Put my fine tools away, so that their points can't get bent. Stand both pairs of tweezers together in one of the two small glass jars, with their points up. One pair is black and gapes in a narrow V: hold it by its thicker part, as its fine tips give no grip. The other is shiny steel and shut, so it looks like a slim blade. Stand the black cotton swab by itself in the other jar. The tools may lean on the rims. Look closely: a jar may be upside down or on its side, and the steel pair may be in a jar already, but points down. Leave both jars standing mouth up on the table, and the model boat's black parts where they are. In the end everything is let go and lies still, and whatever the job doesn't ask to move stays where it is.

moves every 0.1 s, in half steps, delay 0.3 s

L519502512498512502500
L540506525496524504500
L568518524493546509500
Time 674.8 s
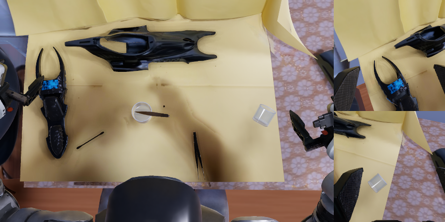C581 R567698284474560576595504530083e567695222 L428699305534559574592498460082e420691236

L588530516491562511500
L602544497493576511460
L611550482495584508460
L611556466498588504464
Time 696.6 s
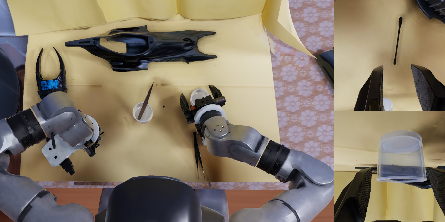C581 R516737300479570569404500471062e563691247 L457732272500600499440500580029e425668259

R496496498
R496496498
R496498498
R496496498
R498498498
R498498498
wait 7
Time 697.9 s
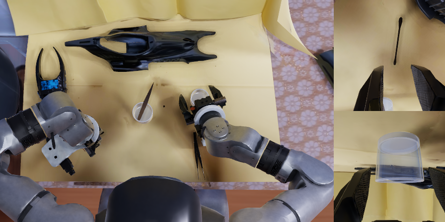C581 R516737300479570568404500471064e563692247 L457732272500600499440500580029e425668259

R501484494
R505470486
R506454475
R503446470
R500454458480502500500
R496466450462502497500
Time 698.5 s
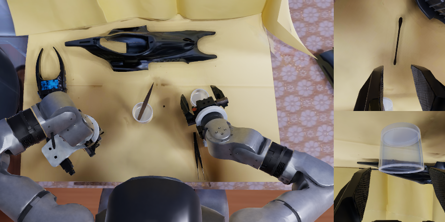C581 R517735299479569569404500471064e565690247 L457732272500600499440500580029e425668259

R494484436443504495466
R497496424433504492466
R496506410423506489479
R498508406417508487500
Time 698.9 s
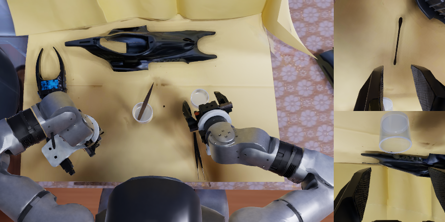C581 R517725292481577561404498473058e567684249 L457732272500600499440500580029e425668259

R499516400412510484500
R501520398412510482500e469480541
R500524408418510481500e467484539
R503528417424510479500
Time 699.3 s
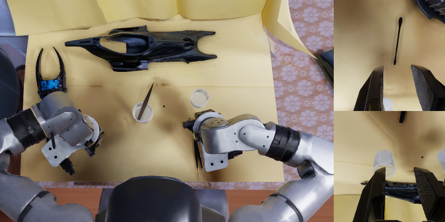C581 R516724281487595530403494477031e564680255 L457732272500600499440500580029e425668259

R502532436438508483500
R504530457455508486500
R504518480475504490500e485498513
R501510490488502495500e491492511
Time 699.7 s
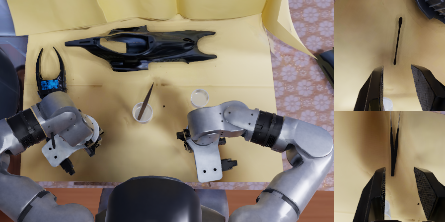C581 R516728264500598479401496485031e558678262 L457732272500600499440500580029e425668259

R502502496
R502500496
R500498498
hold
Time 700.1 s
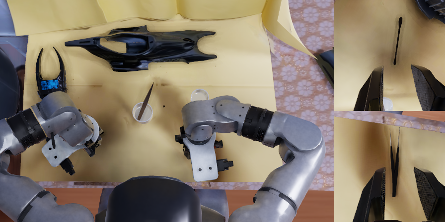C581 R516731260504594466401500487031e555679264 L457732272500600499440500580029e425668259

hold
R500514500
R502530500
R506540501
R506542501e491500507
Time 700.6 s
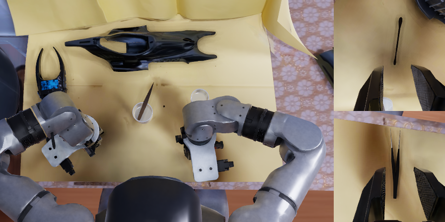C581 R516732260504594465401500488031e555679264 L457732272500600499440500580029e425668259

R504536502e489494509
R506532497
R504524496
R502518498
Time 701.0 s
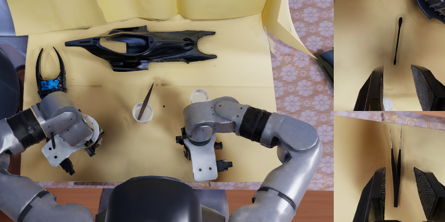C581 R517738260503593465401499488031e554681264 L457732272500600499440500580029e425668259

R502514500
R502512498
R502510498498498500470e495492507
R502508498498498500470e495490508
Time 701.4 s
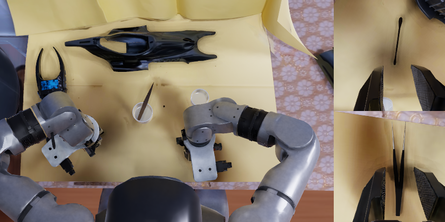C581 R517741260504593465401500488031e553681264 L457732272500600499440500580029e425668259

R500508496498502500484
R499508494498504500489
R499508494498504500489
R500508496498502498489
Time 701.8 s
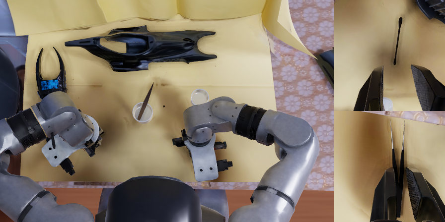C581 R517742260505594465401499485012e553680265 L457732272500600499440500580029e425668259

R499508494
R499508494
R499508494
R499508494
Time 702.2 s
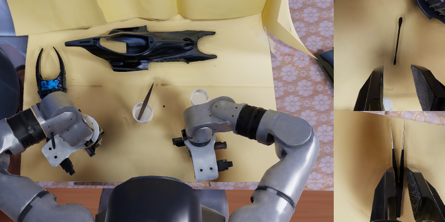C581 R517742260505594465401499485012e553680265 L457732272500600499440500580029e425668259

R499508494
R499508494
R499508494
R499508494
R499508494
R495486494
R494464497
R482436506501514506490
R467420515505526514490
R455424518508544521490
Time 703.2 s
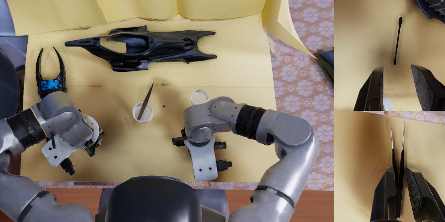C581 R517742260505594465401500486012e553680265 L457732272500600499440500580029e425668259

R448434521508554527490
R446446525507560532490
R444452527505562534490
R446460527501562536490
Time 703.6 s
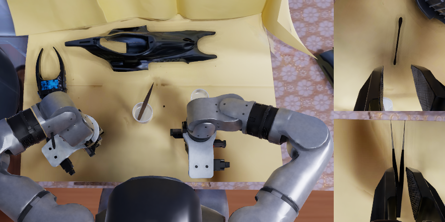C581 R514731262495595468400495500012e556673265 L457732272500600499440500580029e425668259

R448464529499562536490
R448468531495560539490
R451468532493560539490
R453472532490558541490
